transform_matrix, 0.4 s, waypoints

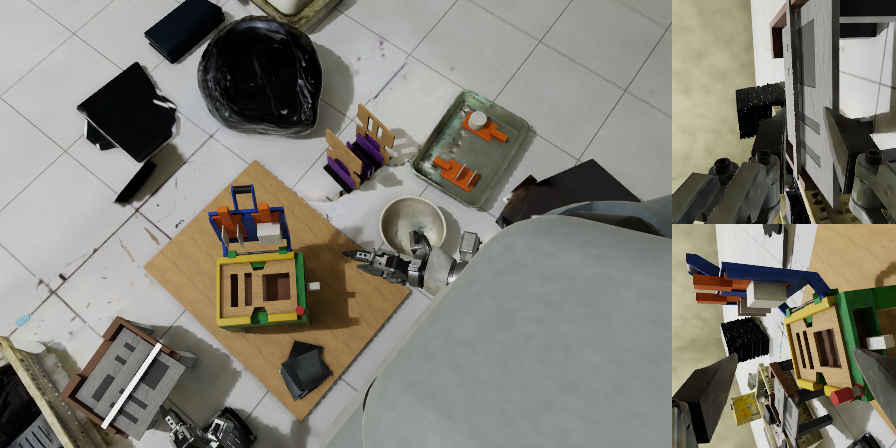R 243 -136 303, 83 38 -40, -37 -17 -91, 78. L 337 337 190, 96 -1 -26, -26 -1 -96, 24. Camera 123 51 1200, 21 -23 -95, -75 -67 0
right matrix: 0.416 -0.368 0.832 0.243 -0.909 -0.168 0.380 -0.136 -0.001 -0.914 -0.405 0.303; gripper: 0.078
left matrix: -0.007 -0.263 0.965 0.337 -1.000 -0.006 -0.009 0.337 0.008 -0.965 -0.262 0.190; gripper: 0.024

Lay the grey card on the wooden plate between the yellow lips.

right matrix: 0.415 -0.369 0.832 0.243 -0.910 -0.167 0.380 -0.136 -0.001 -0.914 -0.405 0.303
left matrix: -0.035 -0.105 0.994 0.330 -0.999 0.007 -0.034 0.340 -0.003 -0.994 -0.105 0.174
